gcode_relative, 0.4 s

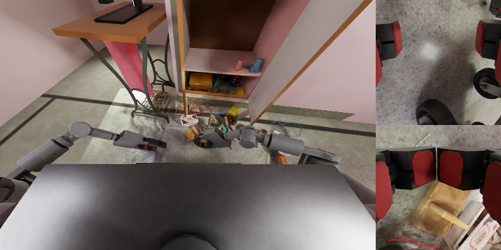R 493 -69 84, 18 58 -80, 32 73 60, 2. L 426 224 158, 6 -69 -73, -6 -73 68, 106. Base. Camera 139 1 931, 54 0 -84, 0 -100 0

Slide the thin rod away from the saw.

T1 G91 G1 X2.9 Y10.7 Z-16.7 A-3.9 B1.6 C-8.1 S0.0
